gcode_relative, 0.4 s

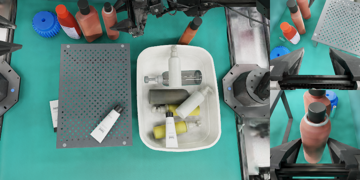R 226 37 111, -7 89 -45, 100 8 1, 51. L 78 259 277, 26 -67 -69, -93 -36 0, 49. Camera -127 -8 691, 18 -5 -98, 0 -100 5

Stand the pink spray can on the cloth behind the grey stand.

T1 G91 G1 X0.8 Y2.5 Z-11.3 A0.3 B1.1 C0.7 S8.7
T2 G91 G1 X0.0 Y0.0 Z0.0 A0.0 B0.0 C0.0 S49.6
